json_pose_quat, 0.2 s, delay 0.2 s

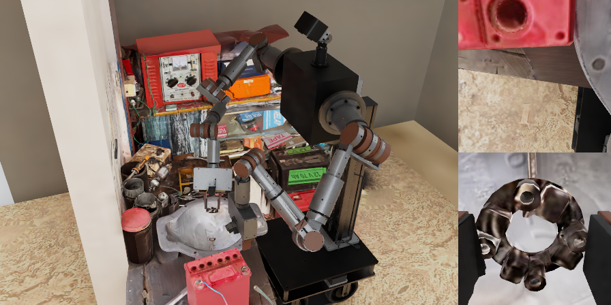R 475 200 202, 20 46 -86, 92 -39 0, 42. L 454 452 259, 0 1 -100, 0 -100 -1, 72. Camera 871 1475 1358, -28 -78 -56, -94 34 0
{"right": {"position": [0.475, 0.200, 0.202], "rotation": [0.144, -0.804, -0.534, -0.218], "gripper": 0.042}, "left": {"position": [0.454, 0.452, 0.259], "rotation": [0.005, -1.000, -0.001, 0.001], "gripper": 0.072}}

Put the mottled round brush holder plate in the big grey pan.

{"right": {"position": [0.476, 0.200, 0.174], "rotation": [0.144, -0.804, -0.535, -0.217], "gripper": 0.000}, "left": {"rotation": [0.005, -1.000, -0.002, 0.002]}}
